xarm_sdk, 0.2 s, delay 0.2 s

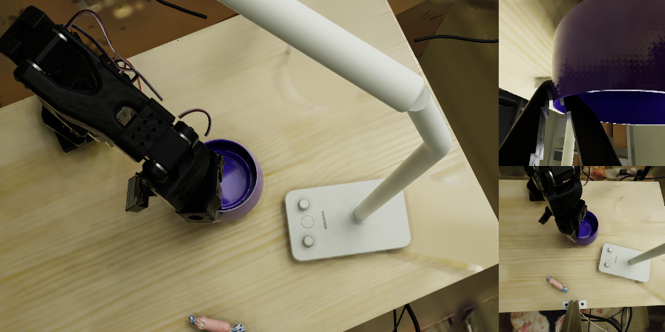R 158 82 50, 26 13 -96, -85 49 -17, 3. Camera 279 62 850, -17 8 -98, 44 90 0
arm.set_servo_cartesian([158.1, 82.1, 50.0, -169.9, 13.8, -117.7])
arm.set_gripper_position(24)

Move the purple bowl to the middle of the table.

arm.set_servo_cartesian([165.3, 58.7, 45.5, -169.8, 13.9, -124.4])
arm.set_gripper_position(0)
